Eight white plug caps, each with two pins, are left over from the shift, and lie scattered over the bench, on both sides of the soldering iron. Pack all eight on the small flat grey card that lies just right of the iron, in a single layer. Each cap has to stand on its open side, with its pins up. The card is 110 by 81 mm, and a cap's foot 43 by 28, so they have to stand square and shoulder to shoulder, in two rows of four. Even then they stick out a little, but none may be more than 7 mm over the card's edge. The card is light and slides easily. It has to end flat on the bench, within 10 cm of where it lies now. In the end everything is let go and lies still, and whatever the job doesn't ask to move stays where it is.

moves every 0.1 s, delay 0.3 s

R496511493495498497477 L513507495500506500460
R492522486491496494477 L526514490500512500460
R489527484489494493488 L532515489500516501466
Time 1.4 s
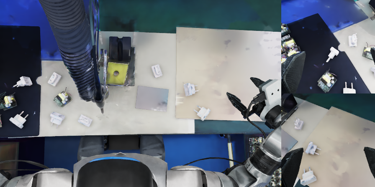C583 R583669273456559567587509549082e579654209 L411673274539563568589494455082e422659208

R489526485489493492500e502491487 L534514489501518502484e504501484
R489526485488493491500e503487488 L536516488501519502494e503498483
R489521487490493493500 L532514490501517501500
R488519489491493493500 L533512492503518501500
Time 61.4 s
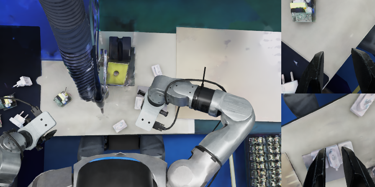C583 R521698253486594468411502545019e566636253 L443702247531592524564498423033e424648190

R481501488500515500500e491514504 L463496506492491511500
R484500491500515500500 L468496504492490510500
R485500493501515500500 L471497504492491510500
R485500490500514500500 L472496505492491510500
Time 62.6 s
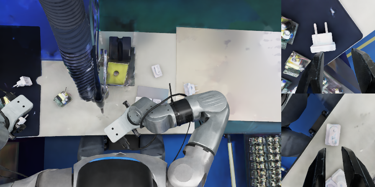C583 R504699244473594479442502582019e556647257 L419702248501600496577497436033e418638209

R494500496500514501500 L486496502490491510500
R497499498501509500500 L487501492492492507500
R500499501502503500500 L489502490494494505500
R499498499 L491499496498496503500
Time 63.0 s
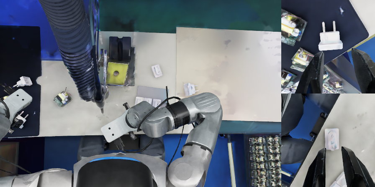C583 R501699242470594482454502589019e554652257 L417701251494599490579499439033e418636216

R499499498 L493494507503497502500
R499499498 L492494507503498503500
R499499498 L493494509504498502500
R499499498 L495495508503498502500
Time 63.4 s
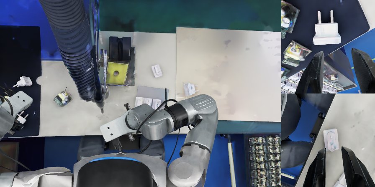C583 R501699243470594485459501591019e552655256 L416703246492598480581495442033e418636219

L496497504
L497498503
hold
hold
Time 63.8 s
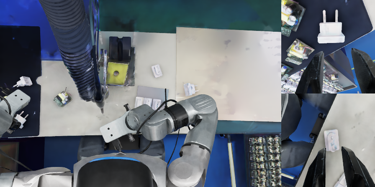C583 R501699242470594485458501591019e552655256 L415702248491598483582498443033e418636219

hold
hold
R499509500499500500514 L500509500500500500527
R498517499499499500514 L499516500500500500527
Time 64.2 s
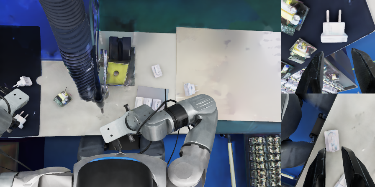C583 R501699242470594485458501591019e552655256 L414701248490598483583499444033e418636219

R498520500500499500507 L498519500500500500515
R499518501 L496516500
R499515501 L497513501
R499512501 L498510501
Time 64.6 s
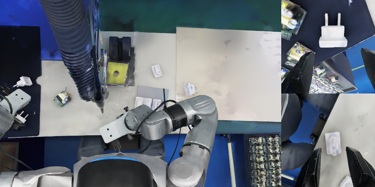C583 R500702241469594483457502590032e552656255 L414705248491598483583498444059e418638219

R499510500 L499509501
R499510500 L499509500501500500500
R499510500500499500500e498498502 L499509501
R499510500e498498502 L499508501
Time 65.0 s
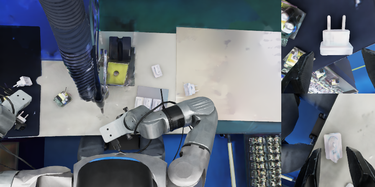C583 R500707241470594484457502590032e552657254 L413709248491598482583498445060e418642219

R500506499 L500505501
R500503499 L500503500
hold
hold
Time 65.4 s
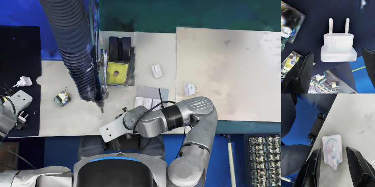C583 R499710242470594484457501590032e552657254 L413712248491598483584498445060e418644219

hold
hold
R501501501500500499467 L501501500500500500460
R500500501500500500467 L501500500500500500460
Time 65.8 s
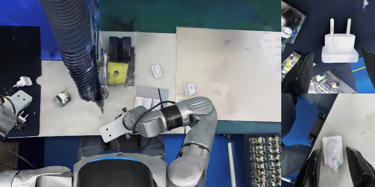C583 R499710241469594484456501590032e552657254 L413712248490598483584499445060e418644219

R500500501500499500482 L501500500500500500460
R500500500500499500488 L501500501500500500460
R501500501501500500488 L501500501500500499460
R501500500500500500488 L501500500500500500460
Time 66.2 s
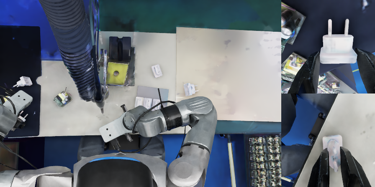C583 R499710242470594484456501590012e552657255 L413712248490598483583499445043e418644219

R501487500500496500490 L500493500501499499490
R501474500500492500490 L500487500
R505464501500488500490 L505487501503498497490
R510462502499486500490 L509490502504498497490
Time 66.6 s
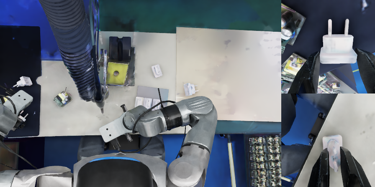C583 R500710242470594484456501590012e552656255 L413712248490598483583499445043e418644219

R510468502499488501490 L508493502504498497490
R515473503498487502490 L517493504508496496490
R523476506498486501490 L527493503511494494490
R521481508500487501490 L528493503511494494490
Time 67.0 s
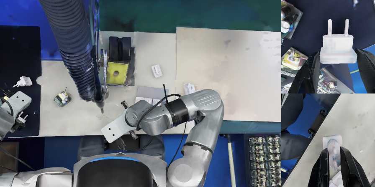C583 R503699244474595481444501583012e554647258 L414709247493599485584498446043e418642217

R523487508500485502490 L529492505513494495490
R528491513500485501490 L531493504514493495490e506524482
R527494515501487501490 L528495501512494495490e506519484
R528498513500486501490 L528495500512494495490
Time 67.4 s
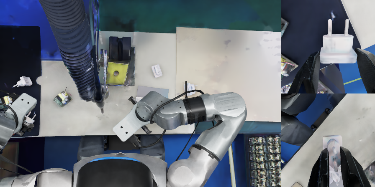C583 R511691246476594476433502574012e563636255 L422708247500600496588498452043e418646212

R532501514500485501490 L532497499514493493490
R528502514500488500490 L530498498511495493490
R528504513500487500490 L529497499513494494490
R531507515500487500490 L531498499516493494490
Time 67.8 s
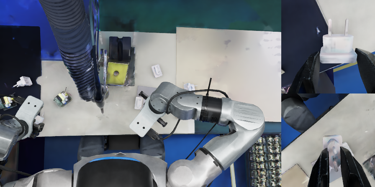C583 R521689251480594472422502563012e570632249 L432707248505599512592500460043e421654206

R532511515501486500490 L536499497518492492490e523512461
R529513514501486500490 L533497502521492495490e517492458
R521515510501487500490 L530497504522492496490
R516516507500488500490 L533497505523492494490
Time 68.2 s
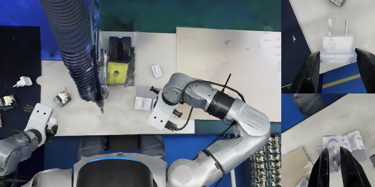C583 R532691255484594469413502549013e573632245 L443707246512595529595498470043e426660196

R511516505500489500490 L533496507524491493490
R509516505500490500490 L532496507524490492490
R506510504501494500490 L522497502516494495490
R505510503501497500490 L519499499514495496490
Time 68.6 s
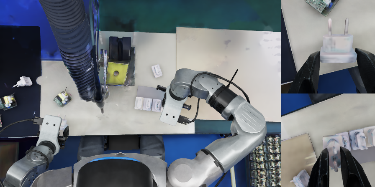C583 R539696258490594467406502533013e572635246 L450708246509586551598502481043e429652184

R503510502500499500490 L519499498514495496490
R502510502500499500490 L518500497512495496490
R501509501 L516500497511497497490
R502508501500499500490 L514500497510497497490
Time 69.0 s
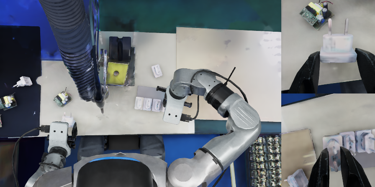C583 R540700259493594466403502525013e571638248 L455708248505572570600502491043e436653178

R502509501 L513501496510496497490
R501508501500499500490 L512502496510496496490
R501508501 L510504496509496496490
R501505501 L509502497506498497490
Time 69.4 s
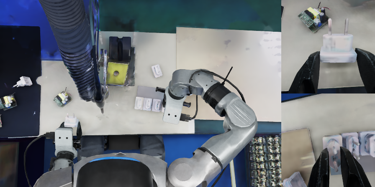C583 R541704259494594466403501523013e570640249 L458708248500561579600502498043e442656174

R502502501 L509500497502500497490
R502500501 L509498497500500497490
L508498498500500496490
L508498498500500496490
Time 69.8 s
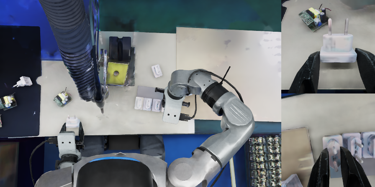C583 R541706259494594466402502521013e569641249 L459710248497553585600502502043e446658173

L508498498500500496490
L506498498500500497490
L504498498
L502499499
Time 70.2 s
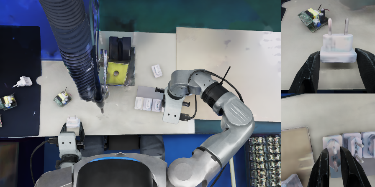C583 R541706259494594466402502521013e569641249 L459710248498553585600502502043e446658173

hold
hold
hold
R499501499500500500509 L500503500500500500509
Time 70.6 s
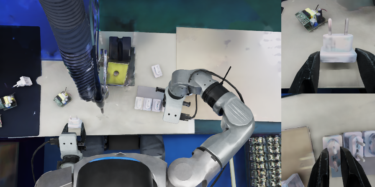C583 R541706259494594466402502522013e569641249 L460709247499553585600500502043e447658173

R499502498499501500500 L500505500
R499504499 L500508498
R498506499 L500508498
R497507500 L500506496
R497506501 L500505495
R498505501 L500504495
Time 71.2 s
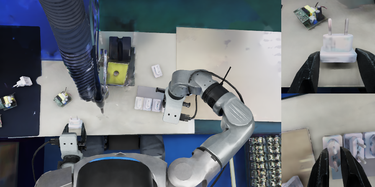C583 R541707259493594465403502523013e569642249 L460711247499553585600499502043e447658173

R498504501 L500504494
R499503501 L500504494
R499503501 L500505494
R500502501 L500504495
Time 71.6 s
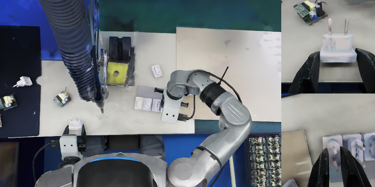C583 R540708259493593465403501523013e568643249 L460712246498552585600499502043e448658173

L500504496
L500504496
L500504496
L500504496
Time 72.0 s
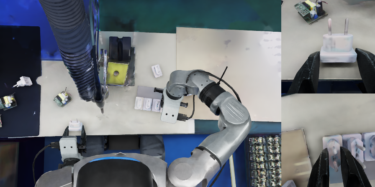C583 R540709259493593465403502524013e568643250 L460712245498551586600499503043e448658172

L500504497
L500504497
L500503497
L500503498
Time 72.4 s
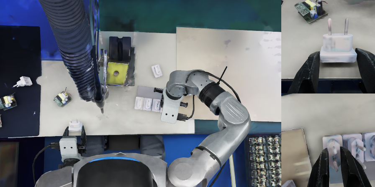C583 R540709259493594465403502523013e568643250 L460712245499551586600499502043e448658172

L500503498
L500502499
hold
hold
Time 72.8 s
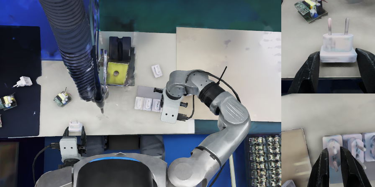C583 R540709259494594465403502523013e568643250 L460713244498551586600499502043e448658172

hold
hold
hold
hold
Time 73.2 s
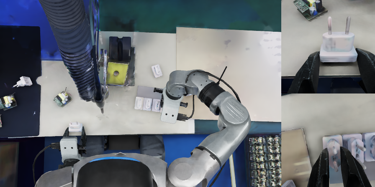C583 R540709259494594465403502523013e568643250 L460713244499552585600500502043e448658172

R500500500500500500514 L500499501500500500517
R500500500500500500506 L500499501500500500517
L500496503502499499510
L500496503
L500496502
